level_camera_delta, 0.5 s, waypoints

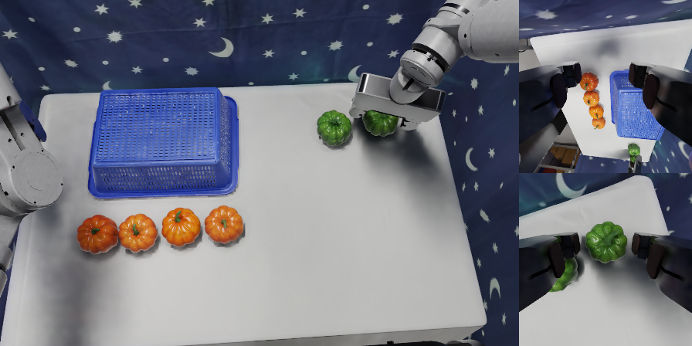R 290 973 571, 13 92 36, 95 -1 -32, 101. L -446 822 385, 6 99 -13, 7 12 99, 101. Camera 1018, 0 92 40, 100 0 0

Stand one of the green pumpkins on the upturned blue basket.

R500509502500500500500 L501502500500499500501
